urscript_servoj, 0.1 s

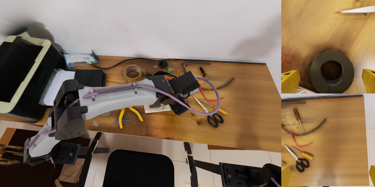R joints -14 77 98 -83 -7 -11, 275 -445 309, 48 1 -88, -1 -100 -2, 94. L joints -63 143 122 -40 -4 -6, 280 -127 33, 28 -40 -87, -82 -57 -1, 77. Camera 54 -3 552, 42 9 -90, 11 -99 -5
servoj([-0.2365, 1.3411, 1.7190, -1.4564, -0.1222, -0.1871]) # right
rq_move(0) # right
servoj([-1.0981, 2.4986, 2.1338, -0.6996, -0.0681, -0.1132]) # left
rq_move(47) # left

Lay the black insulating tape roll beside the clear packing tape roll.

servoj([-1.1009, 2.5296, 2.1644, -0.7006, -0.0683, -0.1170]) # left
rq_move(49) # left
